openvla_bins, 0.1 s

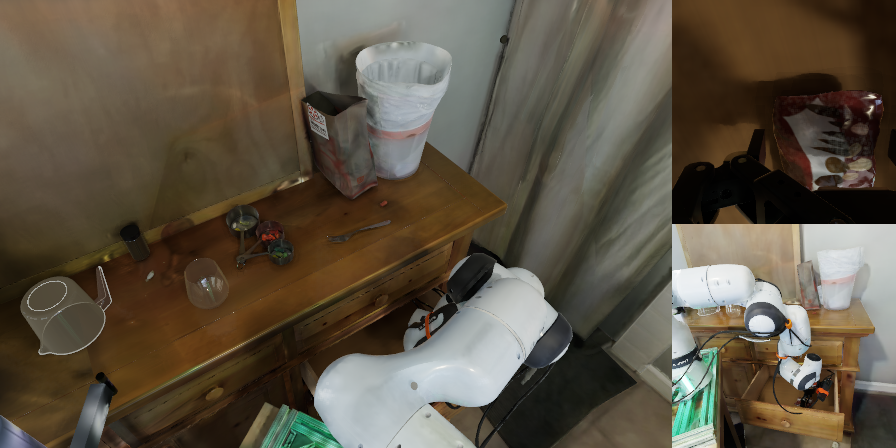R 264 428 1377, -14 69 71, 26 72 -65, 87. Camera 860, -1 -69 -73

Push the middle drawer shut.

129 117 112 129 132 132 254
